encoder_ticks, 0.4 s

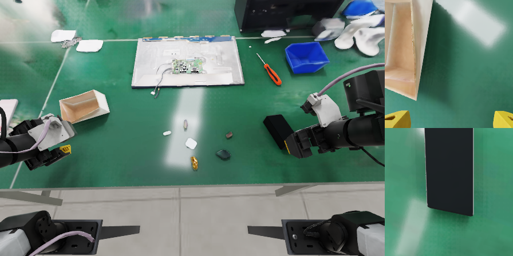R joints 6 63 45 -52 -4 -13, 232 -310 105, 33 12 -94, 34 -94 0, 94. L joints 10 49 32 -38 13 69, 237 356 105, 59 -12 -80, -74 -48 -47, 53. Camera 28 -9 563, 46 1 -89, 0 -100 -1
2120,2767,2562,1457,1997,1902,94,2160,2603,2408,1615,2194,2833,53

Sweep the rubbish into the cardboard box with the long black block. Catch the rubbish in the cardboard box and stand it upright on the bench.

2128,2796,2531,1518,2001,1910,93,2141,2846,2479,1780,2193,2830,52
